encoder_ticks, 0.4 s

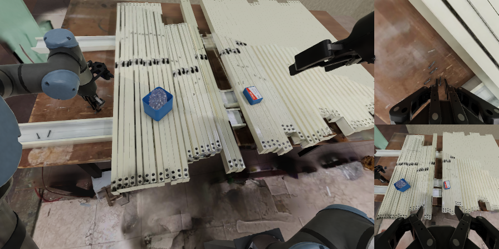R joints -72 -54 -111 -78 81 15, 375 -367 418, 46 -1 -89, 1 -100 2, 87. L joints -88 -122 -95 -53 90 47, 642 195 24, 0 0 -100, -72 -70 0, 19. Camera 131 -21 657, 50 -19 -84, -20 -97 10
1234,1434,780,1155,2973,2221,87,1042,656,965,1449,3076,2585,19

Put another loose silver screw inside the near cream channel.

1234,1434,780,1155,2973,2221,87,1042,643,969,1455,3072,2594,20
